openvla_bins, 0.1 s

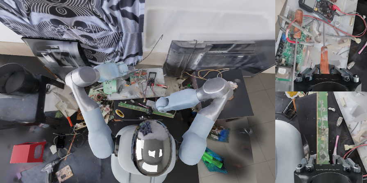R 77 154 1240, -31 22 92, 23 -93 30, 42. L -64 -70 1274, 16 29 94, 26 91 -33, 22. Camera 1340, 0 -31 -95

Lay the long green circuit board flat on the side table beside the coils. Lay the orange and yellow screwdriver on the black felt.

140 124 128 128 128 133 74 126 130 126 126 127 121 0
